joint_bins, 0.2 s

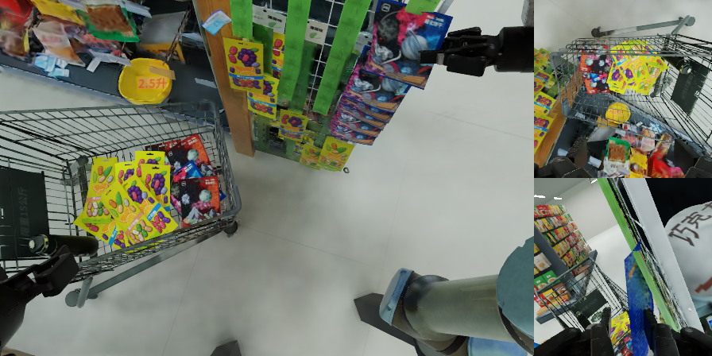R joints 42 -85 97 -54 -26 -292, 543 -346 1098, 45 84 -29, 71 -54 -46, 36. L joints 72 -127 111 -103 -83 -15, 371 362 1172, 49 -2 -87, 0 100 -2, 88. Camera 253 59 1717, 24 -8 -97, -31 -95 0

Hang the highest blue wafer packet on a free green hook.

124 128 125 135 125 123 105 128 128 128 128 128 128 255
